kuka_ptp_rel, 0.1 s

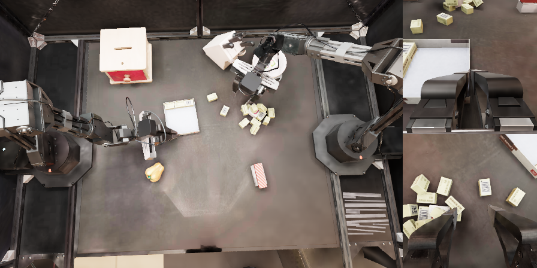R joints -42 11 24 38 63 -122, 154 -130 74, -45 34 -82, 53 85 6, 41. L joints 10 14 66 4 -53 1, 54 95 28, 10 -90 -42, -99 -11 1, 1. Camera -146 15 917, 22 -1 -98, -4 -100 0

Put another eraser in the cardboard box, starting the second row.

R: PTP_REL {A1 0.41, A2 1.33, A3 -0.88, A4 0.28, A5 -0.58, A6 -0.02}
R: GRIP(40.2)
L: GRIP(0.0)
